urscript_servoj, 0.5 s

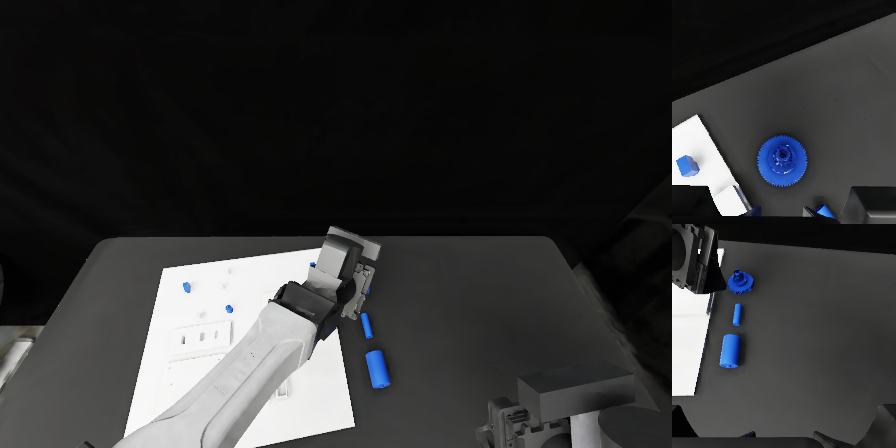R joints 12 57 53 -43 2 2, 254 -201 165, 68 11 -72, 15 -99 -1, 49. L joints -28 127 102 -20 0 0, 499 -19 60, 62 -33 -71, -47 -88 1, 38. Camera 217 17 621, 65 -3 -76, -2 -100 2
servoj([0.2008, 0.9871, 0.9322, -0.7547, 0.0314, 0.0417]) # right
rq_move(85) # right
servoj([-0.4940, 2.2181, 1.7767, -0.3495, 0.0002, -0.0072]) # left
rq_move(126) # left

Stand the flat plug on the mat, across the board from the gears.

rq_move(86) # right
servoj([-0.4939, 2.1719, 1.7777, -0.3432, -0.0011, -0.0056]) # left
rq_move(125) # left
